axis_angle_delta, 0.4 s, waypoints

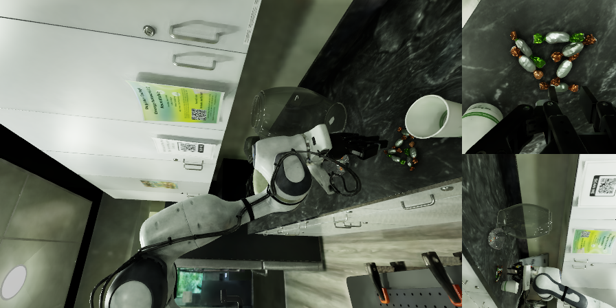R 489 -173 73, 11 -18 -98, 84 54 -1, 31. Camera 131 -597 552, 54 83 -13, 0 -16 -99

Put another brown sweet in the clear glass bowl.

position: 0.3 0.2 -6.0; rotation: -0.76 -0.63 -0.18 1.7; gripper: 3.1
